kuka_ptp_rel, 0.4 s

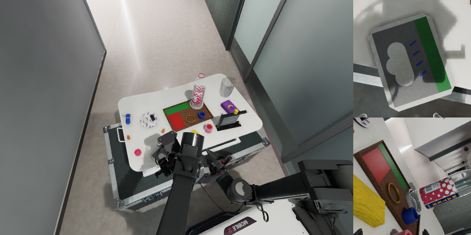R joints 63 119 41 75 56 -58, 317 11 96, 99 13 -7, 12 -48 87, 37. L joints -35 90 72 -47 -24 -42, 339 150 131, 51 11 -86, 21 -98 0, 45. Camera 142 209 709, 52 -20 -83, -37 -93 0

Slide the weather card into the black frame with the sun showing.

R: PTP_REL {A1 3.80, A2 10.70, A3 7.27, A4 6.02, A5 3.36, A6 -12.05}
R: GRIP(36.0)
L: GRIP(45.3)
